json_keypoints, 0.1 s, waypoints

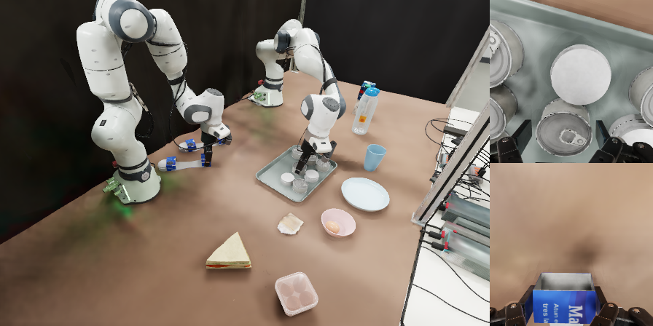R 83 -225 19, -14 -14 -98, 73 -69 0, 70. L 477 -13 26, -20 -2 -98, 13 -99 -1, 79. Camera 807 -897 801, -46 62 -64, 81 59 0
{"right": {"points": [99.3, -207.8, 136.9, 50.0, -193.9, 19.4, 115.4, -255.9, 19.2]}, "left": {"points": [501.5, -10.9, 143.5, 483.9, -62.0, 25.6, 470.8, 35.7, 26.3]}}

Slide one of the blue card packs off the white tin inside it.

{"right": {"points": [131.3, -223.9, 138.1, 96.8, -218.7, 20.6, 128.1, -258.4, 20.5]}, "left": {"points": [498.3, -12.9, 169.1, 481.1, -64.0, 51.1, 467.4, 33.5, 51.9]}}
